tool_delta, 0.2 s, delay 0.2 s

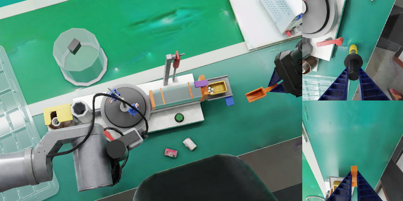R 341 1009 271, -18 98 -9, 37 -2 -93, 12. L -117 990 58, 3 100 3, 55 0 -84, 22. Camera 1119, 0 97 23, 100 0 0

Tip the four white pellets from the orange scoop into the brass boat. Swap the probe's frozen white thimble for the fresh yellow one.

R559535508494488469488 L499501512500500502478
